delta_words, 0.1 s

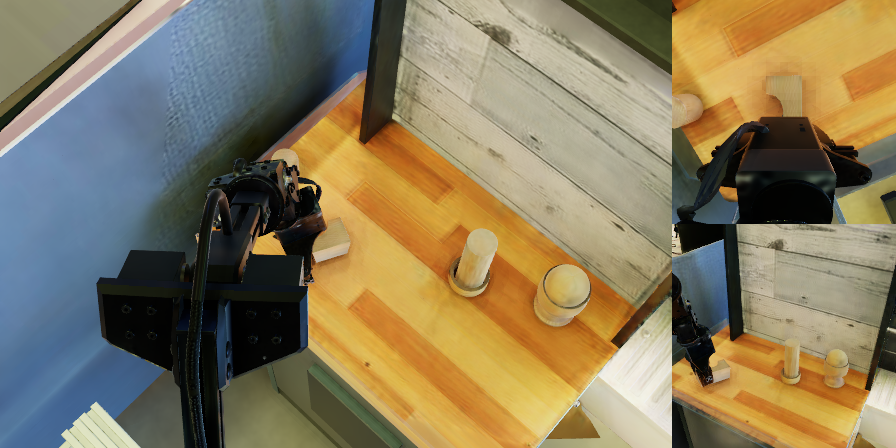R -39 819 356, 13 99 6, 35 1 -93, 29. Camera 844, 0 91 42, 100 0 0

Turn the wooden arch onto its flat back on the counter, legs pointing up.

R right 6 up 10 near 3 tipaway 1 cw 5 tipleft 8 close 29
